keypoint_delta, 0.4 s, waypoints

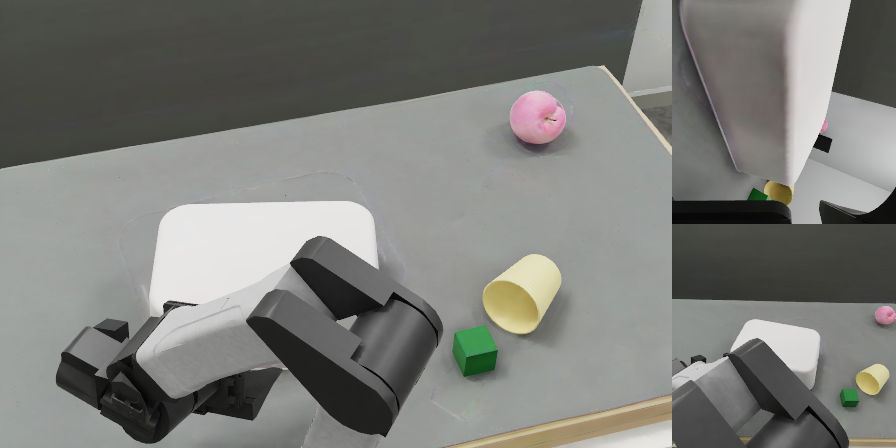R -68 863 704, 36 42 83, 0 -89 45, 66. Camera 971, 0 70 72, 100 0 0

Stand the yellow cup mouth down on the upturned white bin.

R495421557477539462547548468
